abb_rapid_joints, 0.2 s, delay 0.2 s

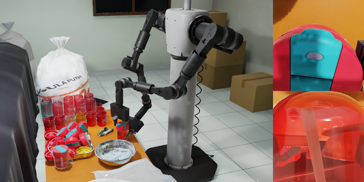R joints -64 95 -4 -56 -44 47 -78, 436 13 40, 78 38 -50, -43 90 1, 71. L joints -111 -110 149 -60 -8 87 -85, 458 22 116, 0 0 -100, 41 -91 0, 79. Camera 954 1676 987, -33 -88 -34, -94 35 0
T_ROB_R: MoveAbsJ [-64.3,94.8,-4.2,-55.9,-43.8,46.5,-78.4], vmax, fine, tool0;
T_ROB_R: g_MoveTo 71.4;
T_ROB_L: MoveAbsJ [-110.8,-110.1,148.7,-59.7,-8.3,87.3,-84.6], vmax, fine, tool0;
T_ROB_L: g_MoveTo 78.9;

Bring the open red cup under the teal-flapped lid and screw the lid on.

T_ROB_R: MoveAbsJ [-64.2,95.0,-4.3,-55.9,-43.8,46.7,-78.8], vmax, fine, tool0;
T_ROB_R: g_MoveTo 54.4;
T_ROB_L: MoveAbsJ [-111.7,-109.9,150.1,-58.7,-9.6,86.3,-78.4], vmax, fine, tool0;
T_ROB_L: g_MoveTo 63.9;
